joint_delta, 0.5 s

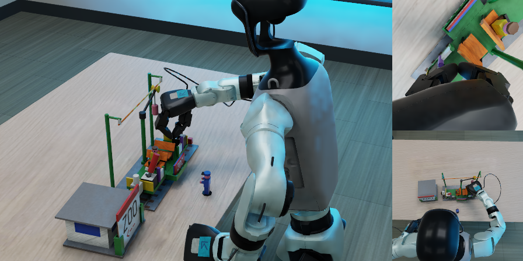R joints -37 -44 29 14 -47 -13 2, 331 -124 83, 9 13 -99, 65 74 16, 0, tips -9 80 121, -7 86 120, -47 42 56. L joints 39 76 -27 -9 -4 -32 39, 62 184 60, -6 -82 -57, 100 -7 0, 30, tips 11 60 126, 12 98 130, 46 40 54. Camera -291 1056 861, 37 -79 -50, -91 -42 0

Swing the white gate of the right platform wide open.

R470521510579487484464500m500500500 L500500500500500500500506i500500500m500500500
